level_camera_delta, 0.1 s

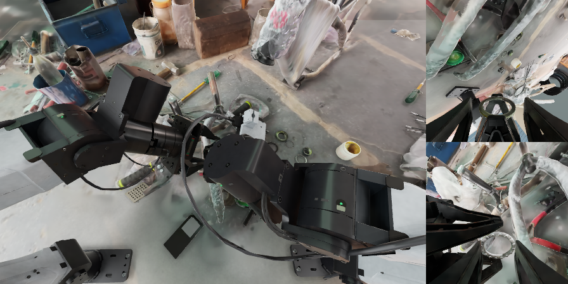R 7 344 163, -40 62 67, 85 52 3, 38. L -6 346 170, 74 65 16, 34 -57 75, 57. Camera 551, 1 88 48, 100 -1 0

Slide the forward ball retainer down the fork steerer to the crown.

R500500500500500500496 L500501500500499499495
